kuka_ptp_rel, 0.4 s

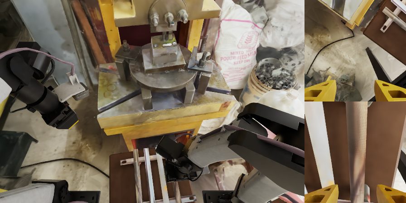R joints 56 96 26 -15 -3 49, 104 -94 632, -1 11 -99, 14 -99 -11, 39. L joints -2 71 72 -83 8 43, 213 244 896, 14 -14 -98, -71 -70 0, 39. Camera -59 -19 1347, 58 2 -81, 0 -100 -2

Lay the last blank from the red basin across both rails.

R: PTP_REL {A1 -6.35, A2 -14.95, A3 3.56, A4 -20.54, A5 0.32, A6 -6.69}
R: GRIP(40.4)
L: GRIP(40.2)
